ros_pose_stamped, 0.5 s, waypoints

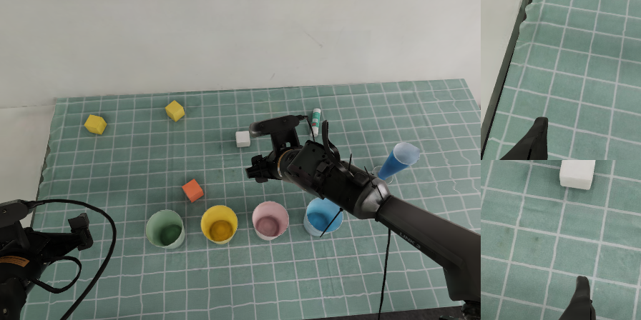R 368 -51 107, 45 10 -88, 20 -98 -1, 59. L 238 356 172, 63 15 -76, 23 -97 -1, 100. Camera 95 41 694, 43 -3 -90, -7 -100 0
right_pose: {position: {x: 0.3676, y: -0.0514, z: 0.1071}, orientation: {x: -0.966, y: -0.097, z: -0.238, w: 0.029}}
right_gripper: {position: 0.0586}
left_pose: {position: {x: 0.2381, y: 0.3557, z: 0.1721}, orientation: {x: -0.933, y: -0.105, z: -0.341, w: 0.044}}
left_gripper: {position: 0.0996}

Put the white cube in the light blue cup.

right_pose: {position: {x: 0.4507, y: 0.0022, z: 0.0864}, orientation: {x: -0.969, y: -0.011, z: -0.247, w: 0.005}}
right_gripper: {position: 0.0576}
left_pose: {position: {x: 0.2381, y: 0.3558, z: 0.1721}, orientation: {x: -0.933, y: -0.104, z: -0.341, w: 0.044}}
left_gripper: {position: 0.1004}
